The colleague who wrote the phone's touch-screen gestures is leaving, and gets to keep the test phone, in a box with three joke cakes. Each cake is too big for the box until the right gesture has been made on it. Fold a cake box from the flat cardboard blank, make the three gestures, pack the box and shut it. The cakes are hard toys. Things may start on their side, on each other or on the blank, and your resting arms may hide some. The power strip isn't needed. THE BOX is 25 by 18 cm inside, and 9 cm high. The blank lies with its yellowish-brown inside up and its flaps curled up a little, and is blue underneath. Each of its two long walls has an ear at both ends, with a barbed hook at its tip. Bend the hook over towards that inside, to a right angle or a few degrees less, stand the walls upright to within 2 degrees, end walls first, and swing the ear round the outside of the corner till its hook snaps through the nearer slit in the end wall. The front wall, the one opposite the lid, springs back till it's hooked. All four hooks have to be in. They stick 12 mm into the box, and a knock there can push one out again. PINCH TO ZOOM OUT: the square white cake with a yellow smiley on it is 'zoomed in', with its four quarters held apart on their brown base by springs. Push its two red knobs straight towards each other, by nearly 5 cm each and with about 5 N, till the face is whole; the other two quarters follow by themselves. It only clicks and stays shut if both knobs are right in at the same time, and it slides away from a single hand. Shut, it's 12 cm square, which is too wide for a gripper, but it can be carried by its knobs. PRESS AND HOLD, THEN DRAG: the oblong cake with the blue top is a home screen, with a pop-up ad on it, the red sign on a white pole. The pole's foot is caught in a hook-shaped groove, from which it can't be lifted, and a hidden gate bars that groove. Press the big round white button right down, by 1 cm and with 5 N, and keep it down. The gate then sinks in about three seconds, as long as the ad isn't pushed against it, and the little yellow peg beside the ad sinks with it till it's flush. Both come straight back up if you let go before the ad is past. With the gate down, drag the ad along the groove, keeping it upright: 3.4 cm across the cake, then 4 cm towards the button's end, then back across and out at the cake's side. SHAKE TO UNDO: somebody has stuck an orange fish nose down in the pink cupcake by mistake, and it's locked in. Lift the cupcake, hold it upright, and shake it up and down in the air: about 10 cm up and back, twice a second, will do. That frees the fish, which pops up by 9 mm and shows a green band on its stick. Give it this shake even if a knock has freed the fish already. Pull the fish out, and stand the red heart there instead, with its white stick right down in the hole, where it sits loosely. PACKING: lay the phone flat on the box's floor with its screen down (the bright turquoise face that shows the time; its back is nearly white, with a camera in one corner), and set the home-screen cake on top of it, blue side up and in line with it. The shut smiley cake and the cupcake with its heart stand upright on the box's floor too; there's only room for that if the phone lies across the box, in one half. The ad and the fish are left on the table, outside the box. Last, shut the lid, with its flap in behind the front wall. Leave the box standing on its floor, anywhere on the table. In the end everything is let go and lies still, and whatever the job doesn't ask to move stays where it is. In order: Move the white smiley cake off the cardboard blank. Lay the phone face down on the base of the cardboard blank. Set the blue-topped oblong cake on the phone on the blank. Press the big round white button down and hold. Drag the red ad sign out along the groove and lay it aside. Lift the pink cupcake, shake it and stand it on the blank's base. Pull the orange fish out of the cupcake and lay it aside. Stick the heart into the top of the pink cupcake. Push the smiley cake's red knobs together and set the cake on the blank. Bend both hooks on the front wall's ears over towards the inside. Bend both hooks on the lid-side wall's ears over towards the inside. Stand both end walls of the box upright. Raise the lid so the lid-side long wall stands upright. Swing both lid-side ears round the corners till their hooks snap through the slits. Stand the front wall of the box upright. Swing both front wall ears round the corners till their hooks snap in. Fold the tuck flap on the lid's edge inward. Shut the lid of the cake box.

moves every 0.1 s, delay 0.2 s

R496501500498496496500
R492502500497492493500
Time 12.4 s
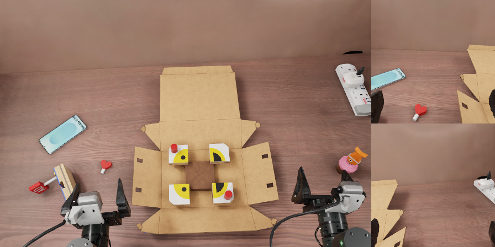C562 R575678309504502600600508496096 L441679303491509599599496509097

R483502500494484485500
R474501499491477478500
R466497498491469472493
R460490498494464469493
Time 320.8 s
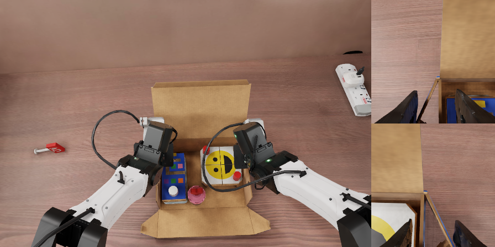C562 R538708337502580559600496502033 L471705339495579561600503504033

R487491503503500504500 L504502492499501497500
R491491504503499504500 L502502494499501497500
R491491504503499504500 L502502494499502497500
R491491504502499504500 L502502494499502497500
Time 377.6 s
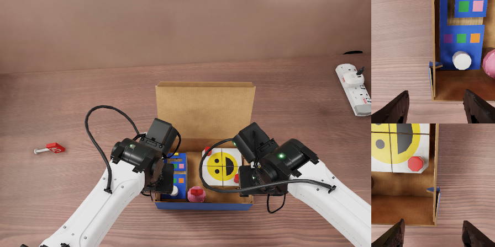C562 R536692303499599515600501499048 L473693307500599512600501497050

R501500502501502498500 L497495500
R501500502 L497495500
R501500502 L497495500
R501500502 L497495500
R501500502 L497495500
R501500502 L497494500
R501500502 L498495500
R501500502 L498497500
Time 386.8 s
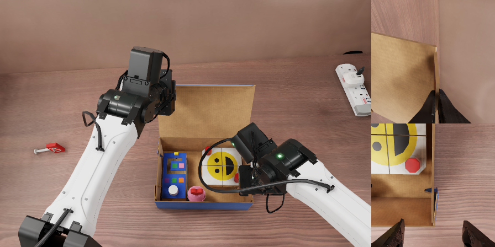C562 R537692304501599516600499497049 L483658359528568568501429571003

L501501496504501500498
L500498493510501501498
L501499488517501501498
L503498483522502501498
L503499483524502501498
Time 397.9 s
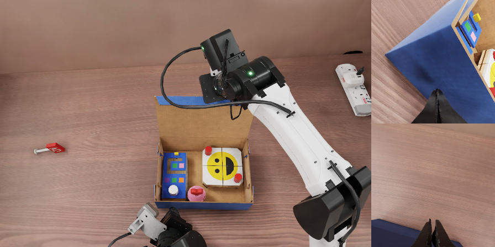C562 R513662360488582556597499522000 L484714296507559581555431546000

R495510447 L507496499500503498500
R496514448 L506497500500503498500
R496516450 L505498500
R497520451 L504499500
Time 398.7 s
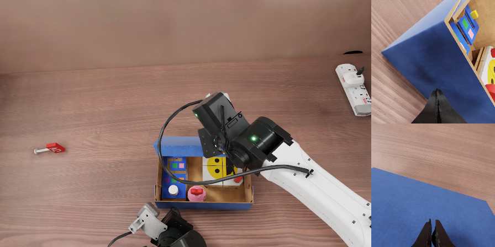C562 R512670328488583555597498524000 L484714296509559580556430545000

R499527459 L502499500
R500530464 L502499500
R501534467 L502499500
R501532473 L502499500
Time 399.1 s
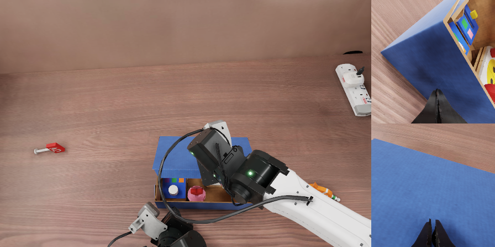C562 R511679317488582555597498524000 L485713296509559580556430545000

R502531476 L502499500
R502528481 L502499500
R502527482497500500500
R502528484496500499500
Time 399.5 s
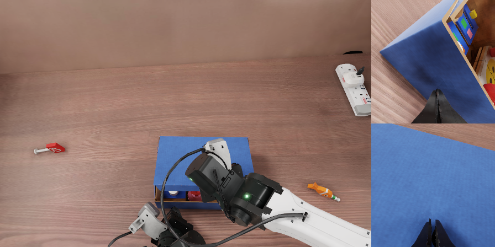C562 R511688311488581558597499522000 L485713296509559580555430545000

R503528485496500499500
R503528485495499498500
R503528486495499497500
R503529487495499497500
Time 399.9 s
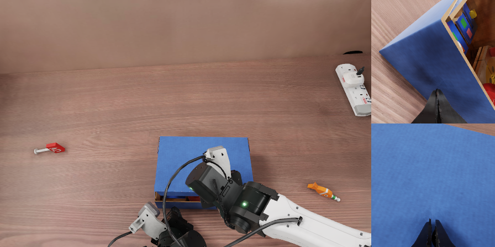C562 R511693310487580558598500522000 L485713296510559580555430545000

R503531487494499496500
R504532487494499496500
R504532487494499496500
R505531487494499496500
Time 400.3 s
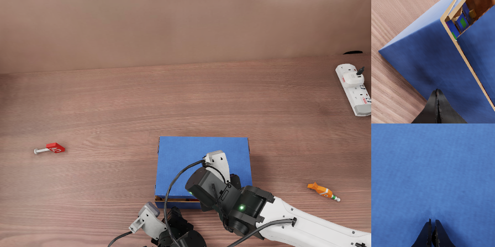C562 R510698309488581558598499522000 L485713296510559580555430545000

R505531487494499495500
R504518490495499497500
R502511493495499500500
R502511493495499500500
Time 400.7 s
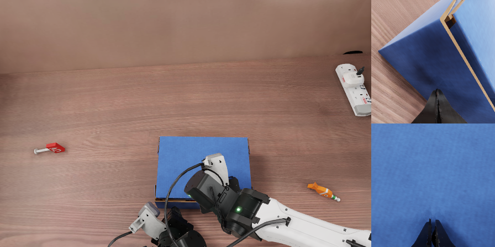C562 R510701309488581558598498522000 L485713296510559580555430545000

R501511492495499500500
R501511492495498500500
R501511492495498500500
R501511492495498500500
R501511492495498500500
R501511492495498500500
R501511492495498500500
R501511492495498500500
R501511491495498500500
R501511492495498500500
R501511492495498500500
R501511492495498500500
R501511492495498500500
R501511492495498500500
R501511492495498500500
R501511492495498500500
R499504493495498500500 L500498490
R498496494496498501500 L500497481501500498500
R498482494497498502500 L492473477500506501500
R497468496498499503500 L482450479499511505500
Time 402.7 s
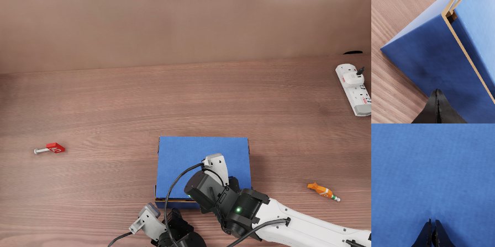C562 R510701309488581558598498522000 L485713294511559580557431544000

R509459498499498504500 L476427487500515506500
R519452502500497506500 L477420491499520508500
R538466498498495504500 L472435500498527516500
R547482492496492501500 L471448507497533521500
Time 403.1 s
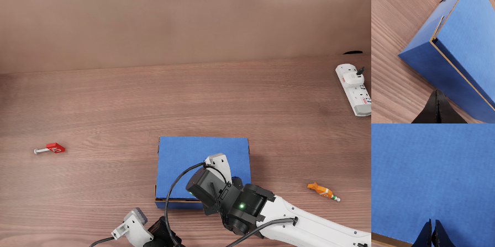C562 R514696306490585551597497523000 L477697286515563577566436539000

R550493488495489499500 L479477511492542529500
R551498485494488498500 L492496510488550531500
R545495488495487499500 L501509513486555530500
R541493489496486499500 L502511517488555527500
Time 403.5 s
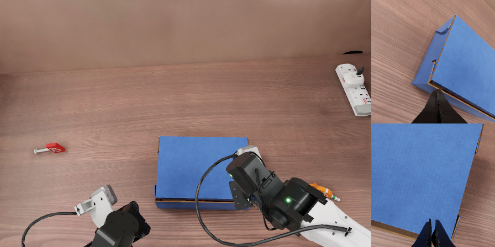C562 R531690305489587547597499524000 L462680291514569571582452531000

R534494491496486500500 L499507521491553523500
R529495492497486500500 L495504524494550522500
R520495493498487500500 L494503522496543519500
R514493495500488501500 L493503519497537517500
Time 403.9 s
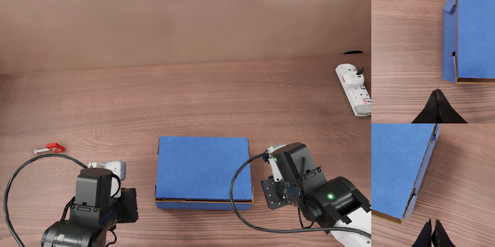C562 R548688304488590541596499529000 L458684298518585549598482496000

R508492497501490501500 L494500513498528513500
R506492499501492501500 L496500510499520509500
R501491499502494501500 L498500505499512505500
R498490501503496502500 L498500502499506502500
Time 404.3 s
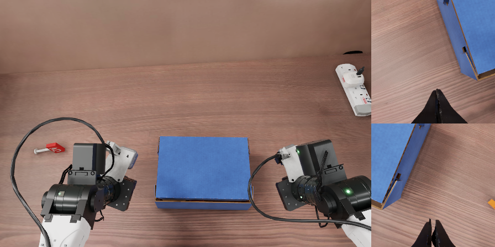C562 R555689302487592536593500536000 L455686304517591538593498463000

R497490502503497502500
R498490502503498502500
R498490502503499501500
R498490502503499501500
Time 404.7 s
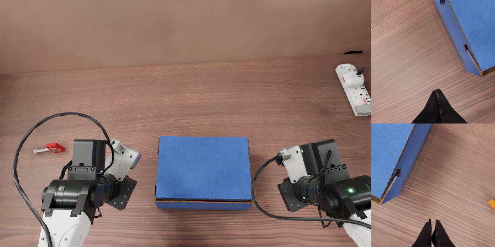C562 R555689302485592535592500539000 L455686305517591537590501456000

R498490502503499501500
R498490502503499501500
R498490502503499501500
R498490502503499501500
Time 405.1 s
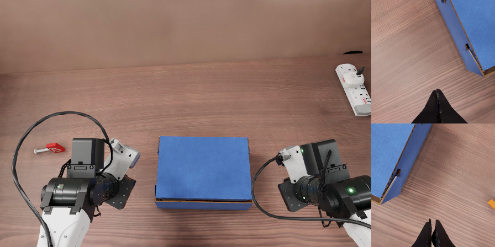C562 R555689302485592535592500539000 L455686305517592536590501456000

R498490502503499501500
R498490502503499501500
R498491502503499501500
R499494501
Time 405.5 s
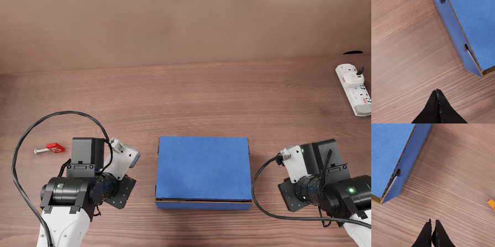C562 R555688302485592535592500539000 L455686305518592535590500456000

R499497501
hold
hold
hold
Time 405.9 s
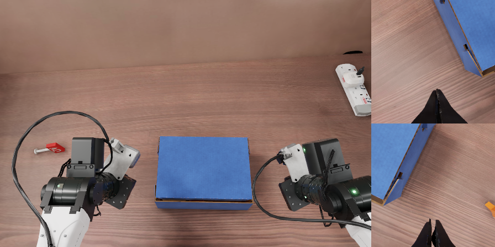C562 R555686303485591537592499540000 L455686305518592535590500456000

R499499500500500501540 L500500500500500500540
R499499500500500501540 L500500500500500500540
R499499500500500501540 L500500500500500500540
R500500500500500500540 L500500500500500500540
R500500500500500500532 L500500500500500500532
R500500500500500500512 L500500500500500500512
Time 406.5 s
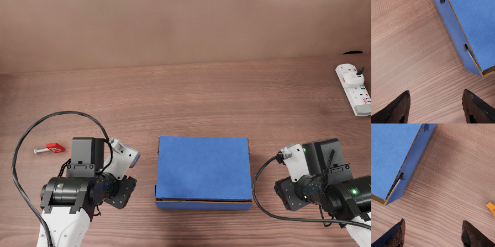C562 R554686303484591537592500540057 L455686305518592535590500456058

hold
hold
hold
hold
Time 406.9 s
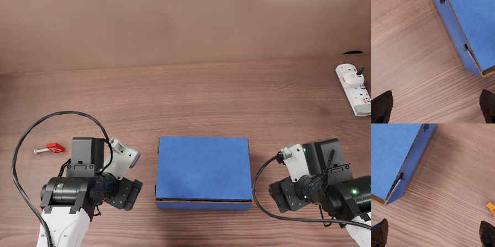C562 R554686303484591537592500540079 L455686305518592535590500456080

hold
hold
hold
hold
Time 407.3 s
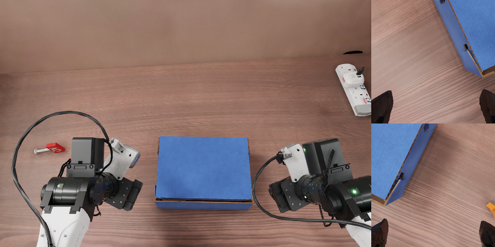C562 R554686303484591537592500540079 L455686305518592535590500456080

hold
hold
hold
hold
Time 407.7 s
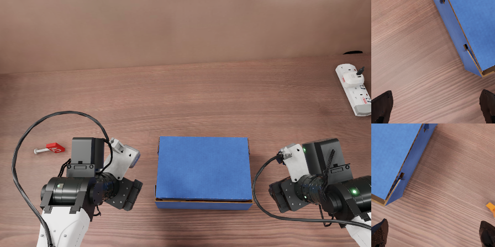C562 R554686303484591537592500540079 L455686305518592535590500456080

hold
hold
hold
hold
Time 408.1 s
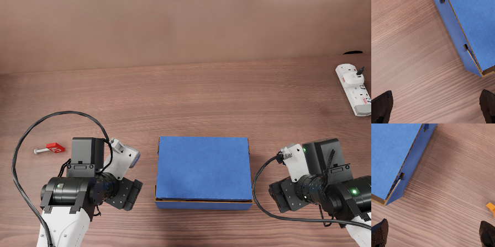C562 R554686303484591537592500540079 L455686305518592535590500456080

done
